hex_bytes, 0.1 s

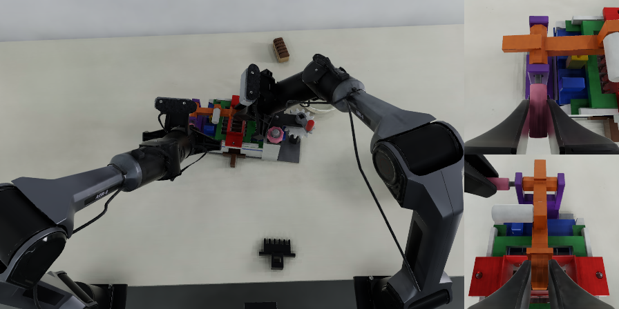R 2 713 414, -70 70 10, 13 0 99, 14. L -114 723 366, 7 79 61, 99 2 -13, 14. Camera 830, -2 92 40, 100 2 0

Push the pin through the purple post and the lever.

800800800800800800FFF8227FF82A7F18087F4FFF
